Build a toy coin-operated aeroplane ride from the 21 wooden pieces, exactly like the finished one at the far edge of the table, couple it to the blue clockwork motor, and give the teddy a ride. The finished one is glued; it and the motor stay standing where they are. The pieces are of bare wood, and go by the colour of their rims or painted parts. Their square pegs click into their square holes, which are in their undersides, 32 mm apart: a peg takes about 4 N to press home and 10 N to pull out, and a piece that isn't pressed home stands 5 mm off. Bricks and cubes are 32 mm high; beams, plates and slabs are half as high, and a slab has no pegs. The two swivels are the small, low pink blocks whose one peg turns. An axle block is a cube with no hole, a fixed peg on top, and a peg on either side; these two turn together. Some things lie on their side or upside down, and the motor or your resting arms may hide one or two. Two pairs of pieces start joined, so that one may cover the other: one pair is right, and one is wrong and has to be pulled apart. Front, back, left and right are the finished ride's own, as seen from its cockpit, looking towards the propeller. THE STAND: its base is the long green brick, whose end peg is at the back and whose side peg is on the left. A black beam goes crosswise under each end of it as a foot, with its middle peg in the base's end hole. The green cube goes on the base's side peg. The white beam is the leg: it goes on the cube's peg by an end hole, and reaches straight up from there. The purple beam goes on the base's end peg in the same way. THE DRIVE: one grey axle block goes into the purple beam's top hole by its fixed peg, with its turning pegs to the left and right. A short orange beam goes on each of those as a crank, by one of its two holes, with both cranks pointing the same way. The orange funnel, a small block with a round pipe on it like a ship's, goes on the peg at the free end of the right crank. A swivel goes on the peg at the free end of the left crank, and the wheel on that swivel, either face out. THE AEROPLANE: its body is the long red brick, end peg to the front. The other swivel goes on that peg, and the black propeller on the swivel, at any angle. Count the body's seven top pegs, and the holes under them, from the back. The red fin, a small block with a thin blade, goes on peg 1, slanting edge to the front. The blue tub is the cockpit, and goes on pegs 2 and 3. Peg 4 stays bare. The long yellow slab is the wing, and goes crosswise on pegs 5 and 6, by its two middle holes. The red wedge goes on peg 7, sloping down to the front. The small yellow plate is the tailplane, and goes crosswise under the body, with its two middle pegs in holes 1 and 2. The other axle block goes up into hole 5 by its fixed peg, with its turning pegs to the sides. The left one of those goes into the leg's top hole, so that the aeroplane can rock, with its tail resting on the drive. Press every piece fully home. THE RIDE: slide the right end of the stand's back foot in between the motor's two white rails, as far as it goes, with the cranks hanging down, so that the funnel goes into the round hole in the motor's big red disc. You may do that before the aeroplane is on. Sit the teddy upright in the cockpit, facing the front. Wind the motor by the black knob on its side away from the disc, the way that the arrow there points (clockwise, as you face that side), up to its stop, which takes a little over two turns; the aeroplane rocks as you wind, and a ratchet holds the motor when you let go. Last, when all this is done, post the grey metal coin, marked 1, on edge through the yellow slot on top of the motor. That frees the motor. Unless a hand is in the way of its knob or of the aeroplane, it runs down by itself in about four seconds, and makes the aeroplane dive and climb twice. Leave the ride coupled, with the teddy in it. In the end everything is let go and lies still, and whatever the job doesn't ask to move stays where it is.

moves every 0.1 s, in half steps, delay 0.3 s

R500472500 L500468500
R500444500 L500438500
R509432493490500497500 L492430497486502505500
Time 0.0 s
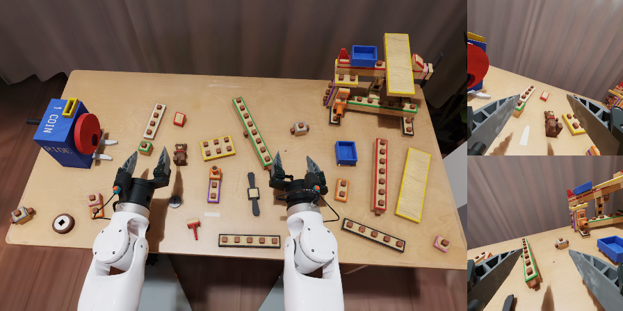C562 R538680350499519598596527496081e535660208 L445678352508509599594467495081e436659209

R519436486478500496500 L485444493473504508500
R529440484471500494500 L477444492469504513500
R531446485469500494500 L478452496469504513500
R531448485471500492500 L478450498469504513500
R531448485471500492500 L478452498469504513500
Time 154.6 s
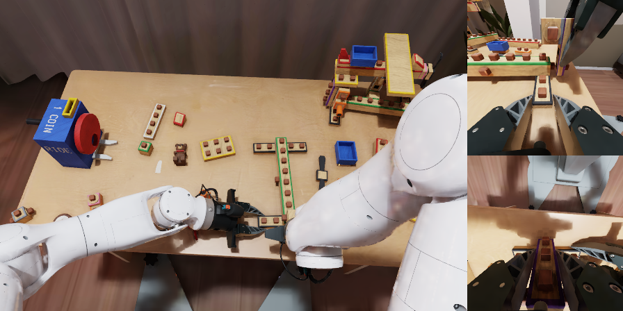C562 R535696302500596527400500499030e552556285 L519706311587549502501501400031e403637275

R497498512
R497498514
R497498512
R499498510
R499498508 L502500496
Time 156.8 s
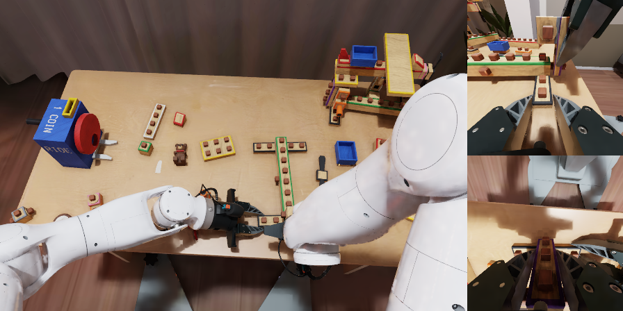C562 R535696304501596528400501499030e551556286 L520706311587549502501502400031e403637275

R498500494 L500500504
R497500492
R498500494
R498502496
R498502496
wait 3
R498500502
R499500506
R499500508
R497500512
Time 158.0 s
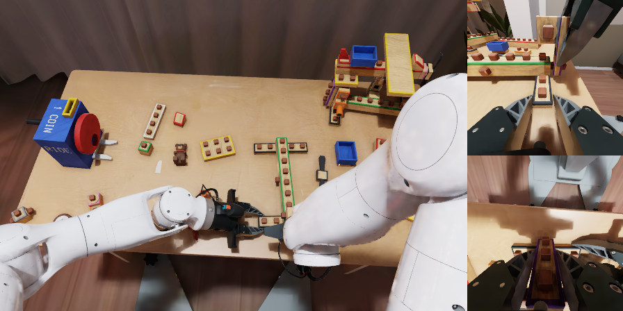C562 R535696303501596528400501499030e551556285 L520706311587549501501501400031e403637275

R497500514
R497500516
R497500516
R497500518
R498498520
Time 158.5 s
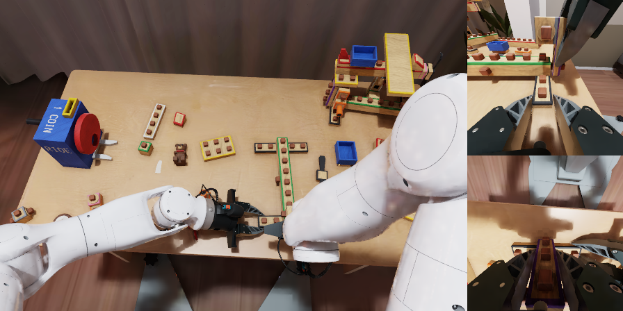C562 R535696304501596526400502499031e551556286 L520706311587549502501501400031e403637275

R498498520
R498498522
R498498520
R497498518
R499498514
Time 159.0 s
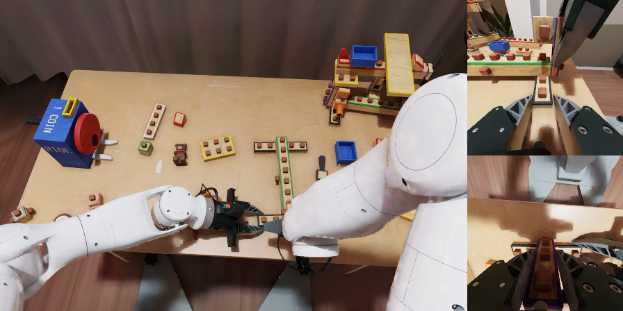C562 R535696306501597526400502499031e551556286 L520706312587549502502502400031e403637275

R499498508
R498498502
R498498496
R499498492
R499498492
R497498492
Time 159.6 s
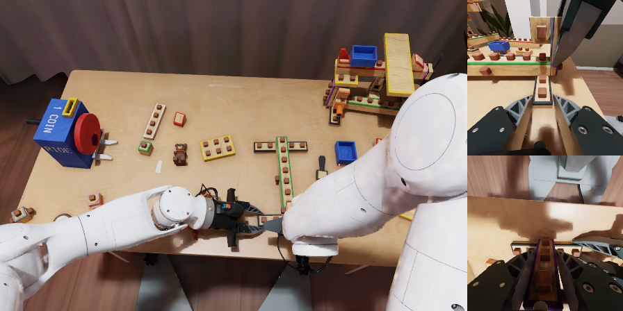C562 R535696306501596527400502500030e551556286 L520706312587549502501502400031e403637275

R497500490
R497500492
R498500494 L498500504
R498500496 L498500504
R498500496 L498500504
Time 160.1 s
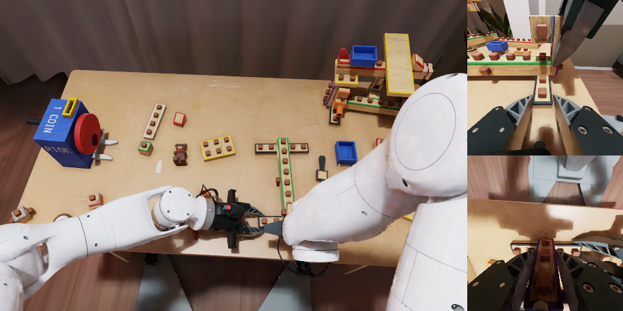C562 R535696305502596528400502500030e551556286 L520706311587549501501501400031e403637275

R498500496 L498500504
R498500494 L498500504
R498500496 L498500504
R498500496 L499502506
R498500496 L499502506
R498500496 L498500504
R498500496 L499500506
R498500496 L499500506
R498500496 L498500504
R498500500 L499500506
R498500504 L499500506
R498500504498500500520 L498500504
R498500502498500500520 L498500504
R498500502500500500516 L498500504
R506500503 L498500504
R506500503 L498502504
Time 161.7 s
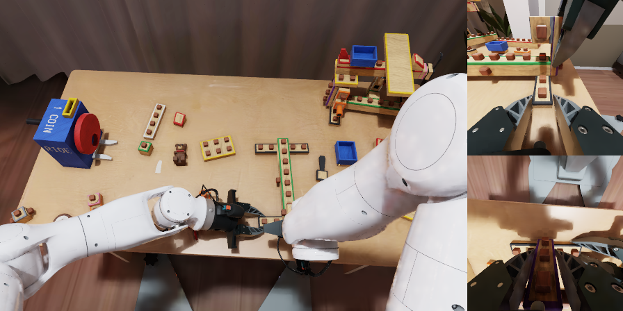C562 R534696305501596527400501499040e551556286 L520706311587549501501501400031e403637275

R508500503 L498502504
R506500503
R504500502
R504500502
hold
hold
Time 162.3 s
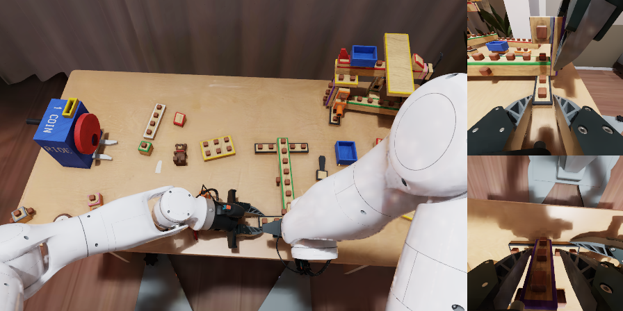C562 R534696305501596527400501499049e551556286 L520706311587548501501501400031e403637275

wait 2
L498500500500500500519
L498500500500500500519
L498500500500500500516
L500500496
L500500496
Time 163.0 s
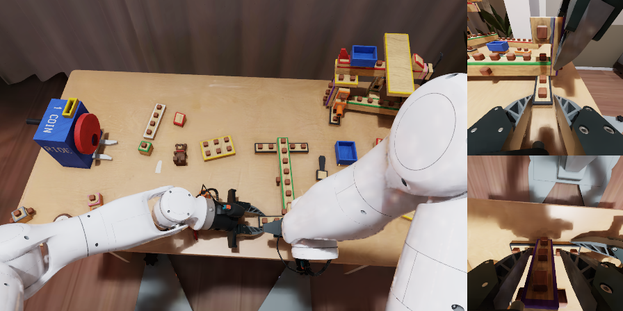C562 R535696305501596527400502499049e551556285 L520706312587548502501502400046e403637275

L500500496
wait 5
R500478494 L476486498
R499456488 L450472498
R499448488 L434466507506504500530
R499450490 L435462511512508499530
R497462492 L451468514512508497518
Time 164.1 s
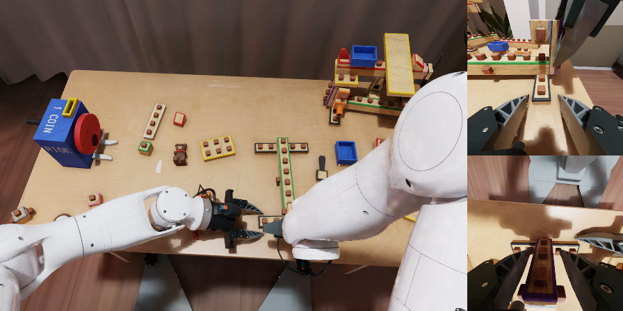C562 R535692304501596526400501499049e551553284 L515704310587549501501501400049e399635274

R498480496 L451470514516512497500
R500494498 L443468515524518496500
L451474516520512496500
L451476516518512497500
L443470511522516496500
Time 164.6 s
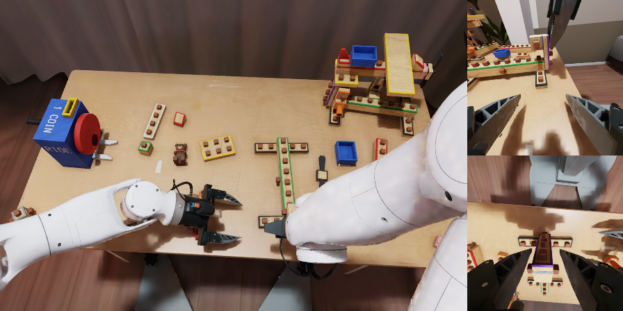C562 R534685302501596527400501499049e552546279 L502698311588547497491511401079e390628271

L441474519520512498500
L441478515514506505500
L435478513513502507500e468474473
L429474514513500509500e465472467
L457484510508500505500
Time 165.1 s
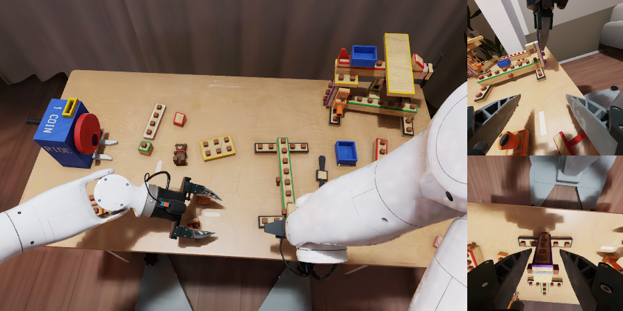C562 R534685302501596527400501499049e552546278 L487693313588547494479527406079e383622268

L456488506503494508500
L442488503501490514500
L424486508501488518500
L454486508503492510500
L454488508503490512500
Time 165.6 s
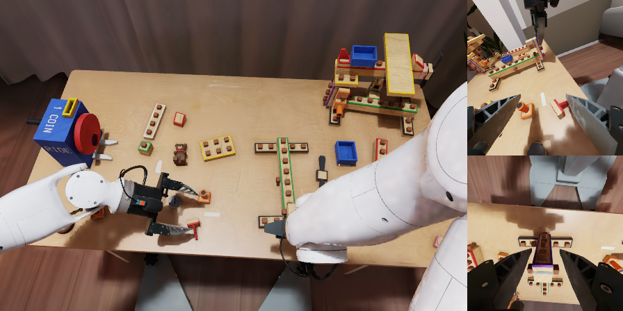C562 R534685302501596527400501499049e552546278 L473690314584554498478531407079e376615262

L440490507501488516500
L427488510503486518500
L452488508503490512500
L454490506503490512500
L440490507501488516500
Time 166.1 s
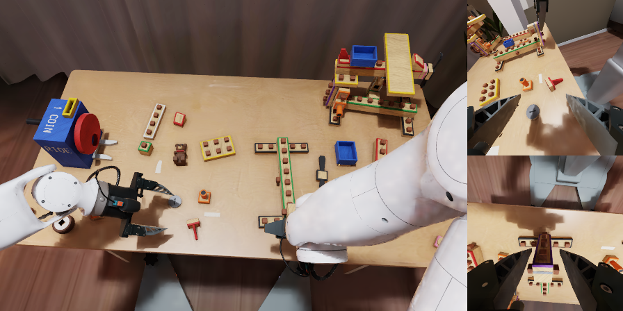C562 R535685302501596527400502499049e552546278 L457689314575566506483528406079e370606254

L427490510501486518500
L455490510503492512500
L454492506501492512500
L440494505501488516500
L424494506502484520500
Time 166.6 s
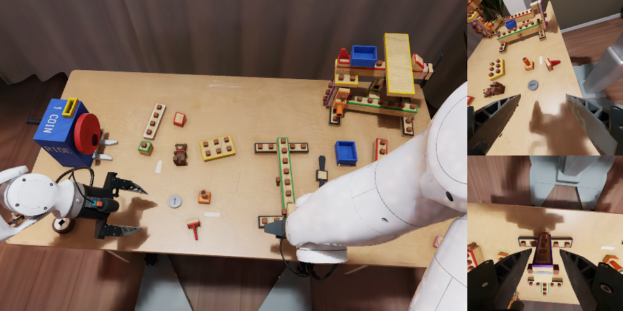C562 R535685302501596527400502499049e552546278 L441688315565575513489526404079e366599247

L458492505501490512500
L458494505499490514500
L442496505496484520500
L450494506497486516500
L460496505495486516500
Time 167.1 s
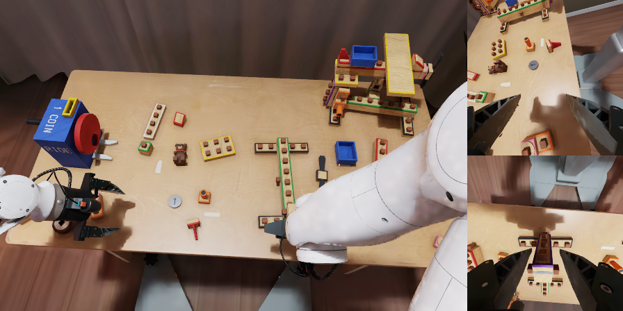C562 R535685302501596527400502499049e552546278 L427688314551585517495523403079e365593242

L454502502490480523500
L454500504488478525500
L460500503488480525500
L464502505488480525500
L464502505488480523500
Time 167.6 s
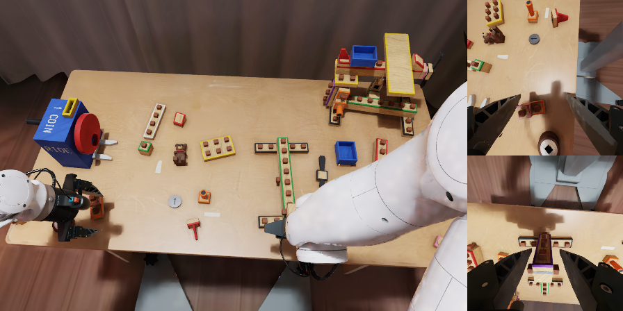C562 R535685302501596527400502499049e552546278 L413690313531594516507515401079e364591240

L462502505488480523500
L460502505488478525500
L462502507488478525500
L466502507488480521500
L483500507493488513500
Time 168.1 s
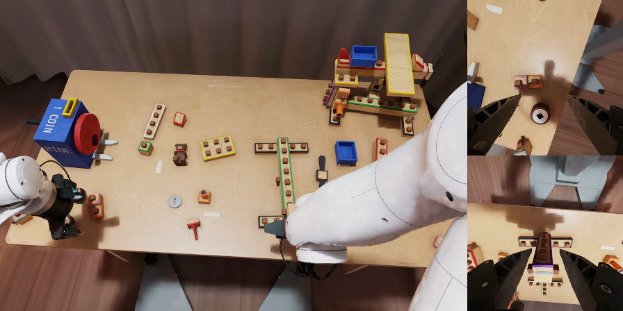C562 R535685302501596527400502499049e552546278 L401691311505600506525505403079e365594244

L485500507495490510500
L480502504495490512500
L482502505495490510500
L488500505495492508500e507518513
L495498508499496506500e505516508
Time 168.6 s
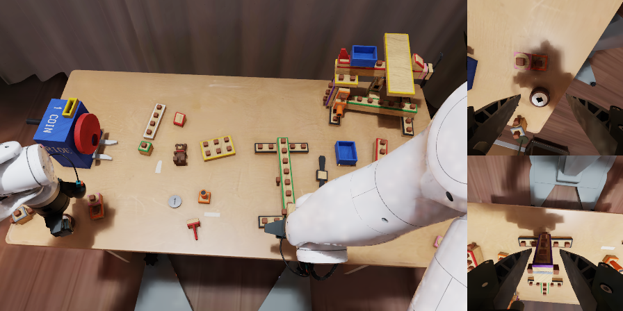C562 R535685302501596527400502499049e552546278 L393692311488599496538501407079e367599249

L496502502498496504500
L492502501497494506500
L490502503497492508500
L491500507497492506500
L497500506
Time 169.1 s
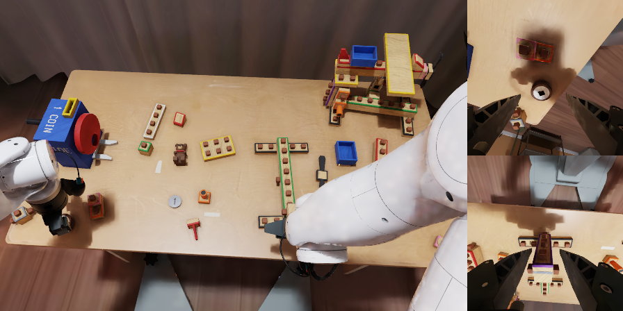C562 R535685302501596527400502499049e552546278 L389693311481598491544500410079e368602252

L502500506
L506500501
L504500502e500490506
L506500501e499486508
L504500504e499484508
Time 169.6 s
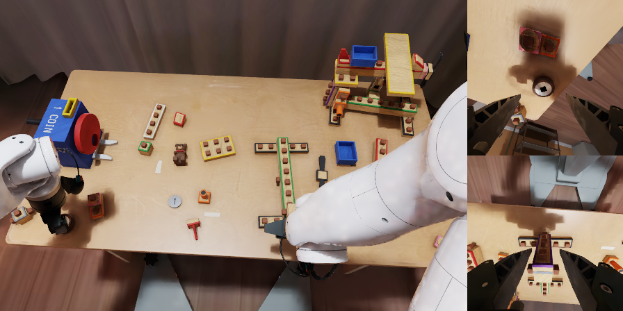C562 R535685302501596527400502499049e552546278 L387693311478597488547500412079e369604253

L502498506e499484508
L502498504e499484508
Le499484508
Le499484506
Le499484506
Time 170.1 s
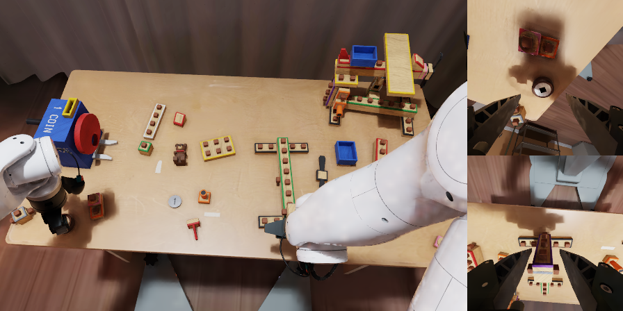C562 R535685302501596527400502499049e552546278 L387693311478597488547499412079e369605253

Le499482506
L496520496500502502500
L492534497500506502500
L491536493
L491528493
L494522495500502500500
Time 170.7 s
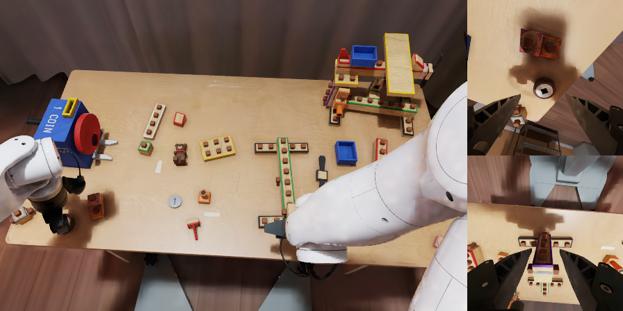C562 R535685302501596527400502499049e552546278 L387695311477597489546501411079e369606253

L496518496
L496516498
L496512498
L496512498
L496514498
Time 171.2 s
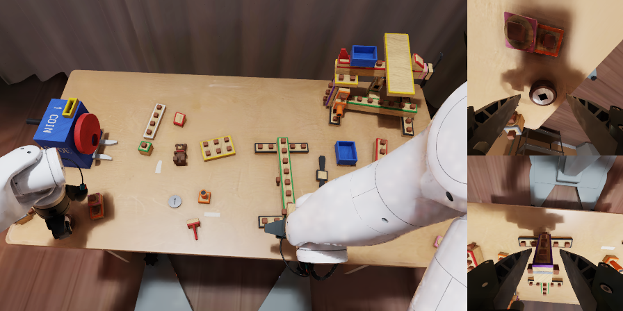C562 R535685302501596527400502499049e552546278 L385701310477597489544501410079e369608253

L496514498
L498508500498500500460
L498504500500500500460
L500500502500502500460
L498500500500502500460
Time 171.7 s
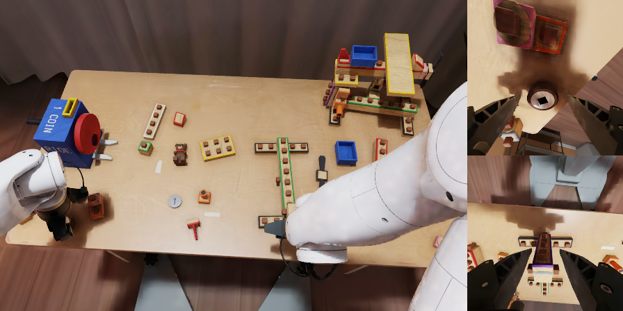C562 R535685302501596527400502499049e552546278 L384704310477597489544500410072e370609253

L498500502500500500460
L500500502500500500460
hold
hold
hold
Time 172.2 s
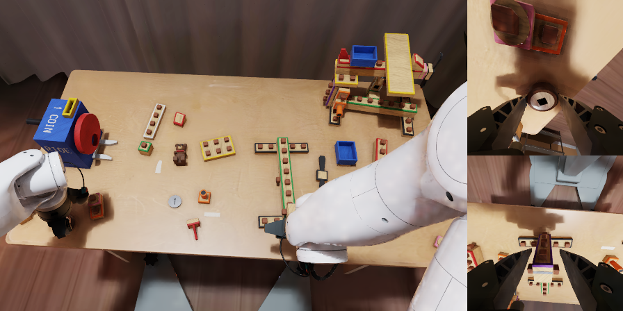C562 R535685302501596527400502499049e552546278 L384705310477597489544500410051e370609253

hold
L500482500498510500490
L500464500496520498490
L491454493498528496490
L483452483500534496490
L484462481504536496490
L489470485506536496490
L511478507504536500490
L531480534504536502490
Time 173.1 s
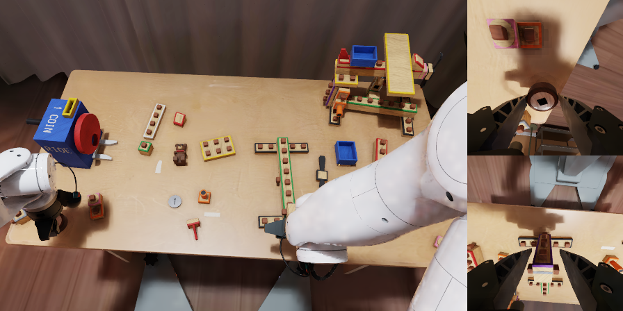C562 R535685302501596527400502499049e552546278 L383695308478597494518498402051e367603249

L549486554502528502490
L545490555502516502490
L542494551502510500490
L531494540500508502490
L520496524
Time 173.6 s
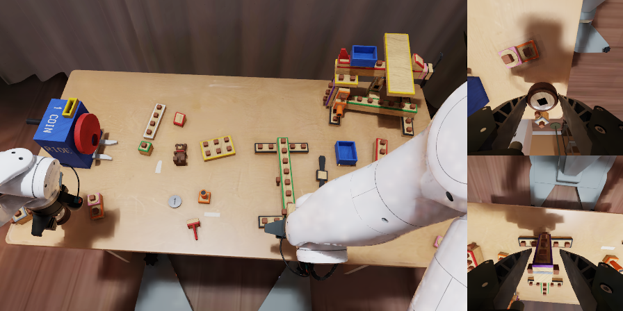C562 R535685302501596527400502499049e552546278 L388691314476597502492500400051e367601249

L516498519500504500490
L512500519
L516500519500502502490e508498523
L511500515e506492522
L509496515502502502490
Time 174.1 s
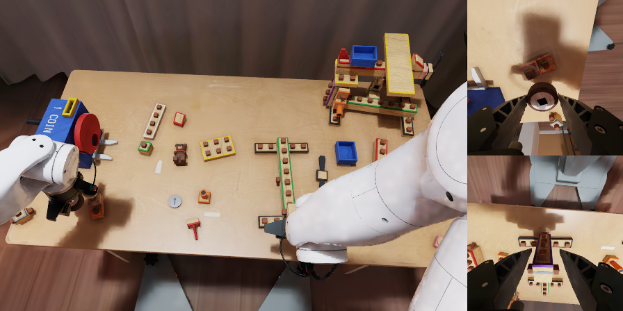C562 R535685302501596527400502499049e552546278 L395690322475597504486500401051e370607256

L507496515
L509498511500502500490
L509500511
L507500507
Le501490510
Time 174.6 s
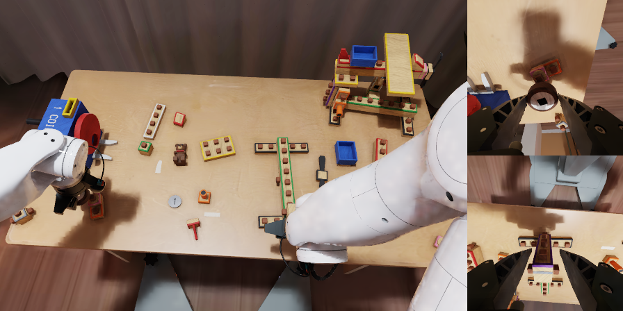C562 R535685302501596527400502499049e552546278 L397690325474596504485500401051e372607260

Le500488506
L494496502
L496498502
hold
hold
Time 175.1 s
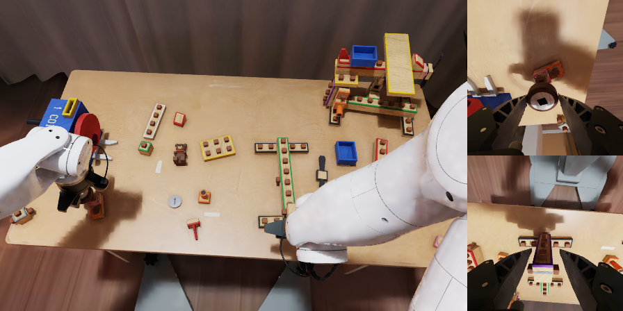C562 R535685302501596527400502499049e552546278 L399690327474596504484500401051e373606262

hold
L506504498
L514506497
L520506496
L520506494498500498490
L514504495
L510510497e503488512
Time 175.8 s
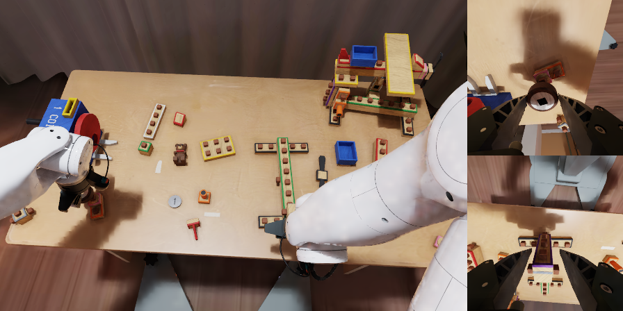C562 R535685302501596527400502499049e552546278 L400691327474596505485501401051e373606263

L506514498e503488512
L502508504
L504502504
L504500502
hold
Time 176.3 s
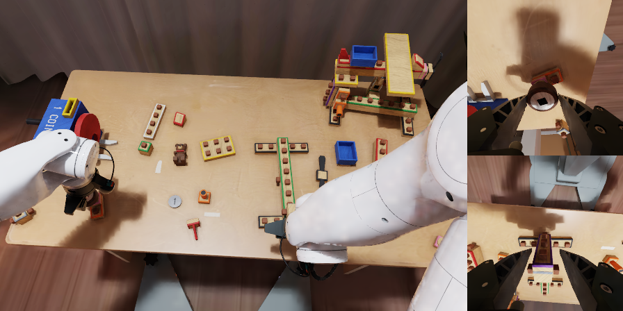C562 R535685302501596527400502499049e552546278 L402693325474597503485499401051e374606264

L504500502
L504500502
hold
hold
hold
hold
L502500502
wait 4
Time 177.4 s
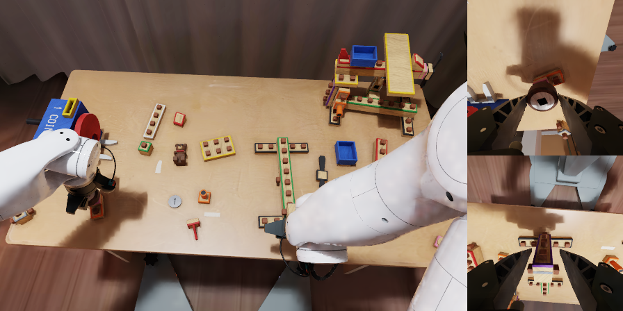C562 R535685302501596527400502499049e552546278 L402693326475597503485500401051e374606265

hold
L500502500
L500506500
L500508500
L500510500
L500512498e503490510
L500510498e503490510
L500510498
L500510496
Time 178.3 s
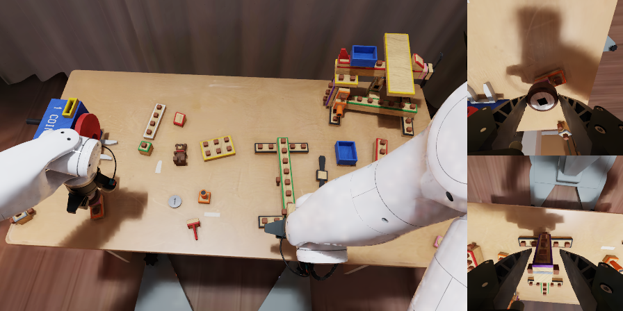C562 R535685302501596527400502499049e552546278 L402694327475597504486500401051e374606265

L500510496
L500510496
L500510496
L500510496
L500510496
L501510494
L501510494
L500510494
L500510494
L500510496
L501502494498502502490
L501494494
L501496492
L500500496
L500502498
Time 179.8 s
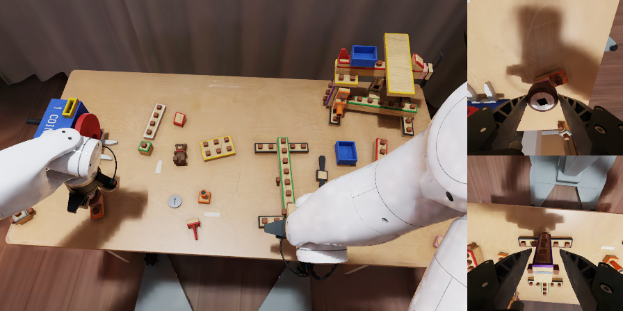C562 R535685302501596527400502499049e552546278 L402694327474596504485500401051e375604266

L502504500
Le503488510
L502504502e503486510
L498500504
L499498506
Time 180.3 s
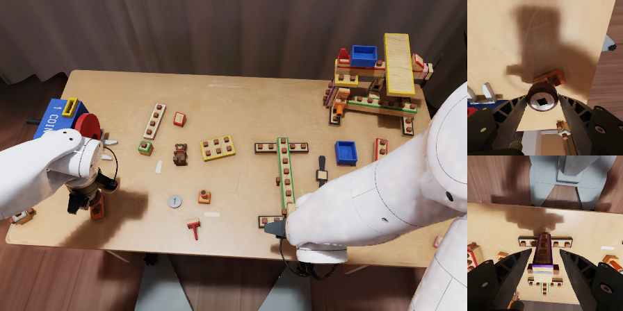C562 R535685302501596527400502499049e552546278 L403694326474597503485499401051e375604266

L498500504
L498502502
L498502500
L498502498
L498502496e500488502
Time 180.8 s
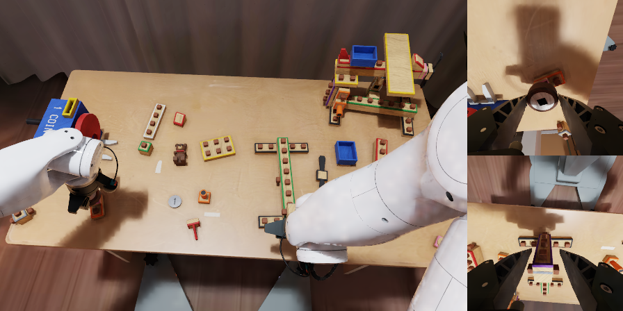C562 R535685302501596527400502499049e552546278 L403694326474596503485499401051e375602268

L498502494e498486502
L496498498
L500500498
L502502496
L504502496
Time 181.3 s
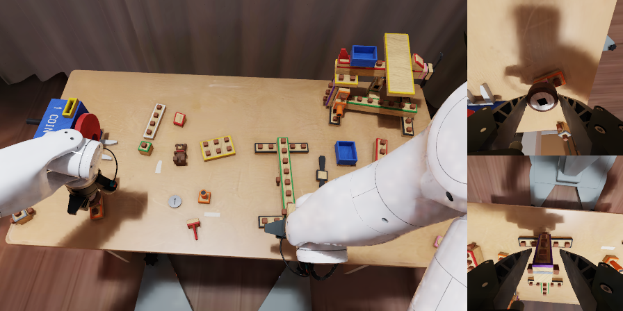C562 R535685302501596527400502499049e552546278 L402695326474596503485499401051e375601268

hold
L502502500
L500504502
L498506504
L498504502e503492508
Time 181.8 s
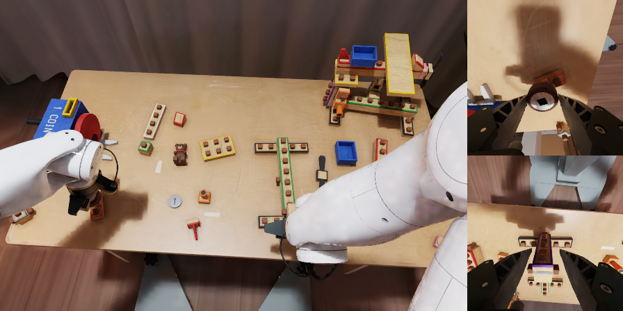C562 R535685302501596527400502499049e552546278 L403695326474596503485499401051e375601268

Le502490506
hold
hold
hold
hold
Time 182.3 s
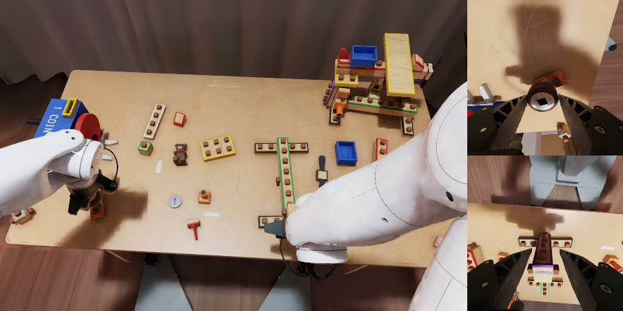C562 R535685302501596527400502499049e552546278 L402695326474596503485499401051e375600269

L500506500
L500508500
L500510498
L500512496
L500512498
L498512496
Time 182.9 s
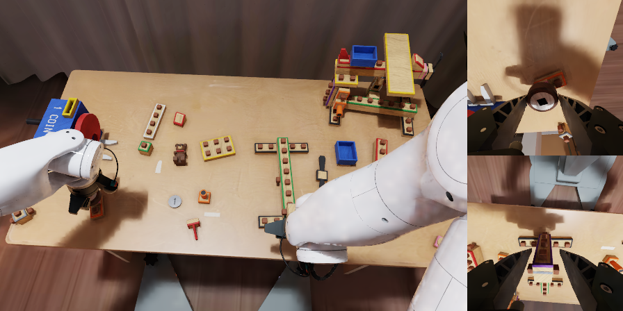C562 R535685302501596527400502499049e552546278 L402696327474596504485500401051e375600269

L500510496
L500508496
L500506496
L500502496
L500494496
L500488496
L500490498
L498496500
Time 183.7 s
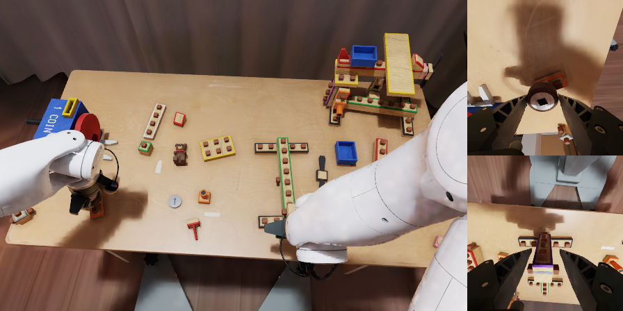C562 R535685302501596527400502499049e552546278 L402697327474596504485500401051e376600269

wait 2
L498504500
L498510500
L500512498
L502508496500498500519
L502504498500498500519
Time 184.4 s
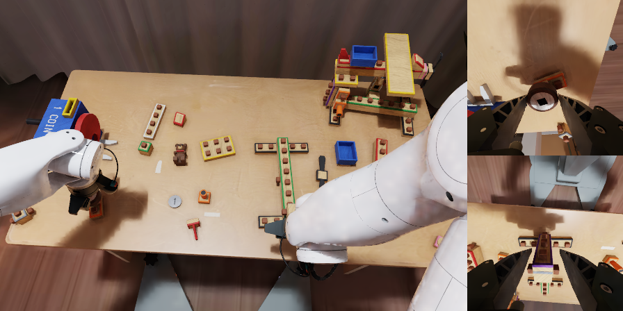C562 R535685302501596527400502499049e552546278 L402696326474596504485500401051e375600269

L502502498500500500516
hold
hold
hold
hold
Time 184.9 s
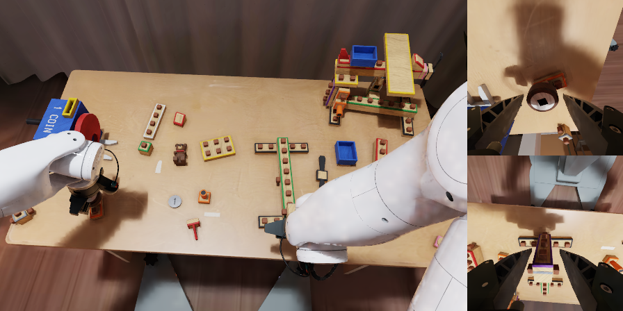C562 R535685302501596527400502499049e552546278 L402697326474596504486500401068e375600269

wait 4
L506472500
L514444497
L524442522504512500477
L528456542506526501477
L530480552504534504487
L531496556504538504500
L527504558506540503500
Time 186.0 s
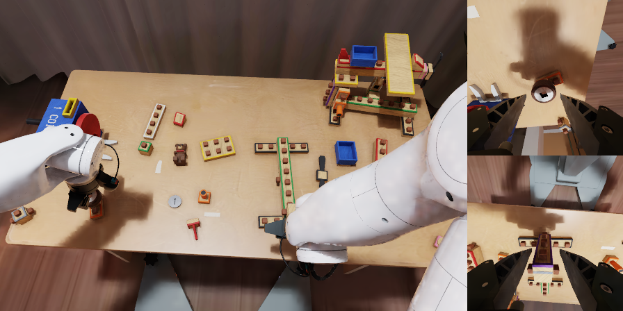C562 R535685302501596527400502499049e552546278 L405689328473596506480500402053e375598269

L525504558506538503500
L527506558506538503500e522492528
L527504560506538503500e522492528
L523502560506538505500
L525502558506538505500
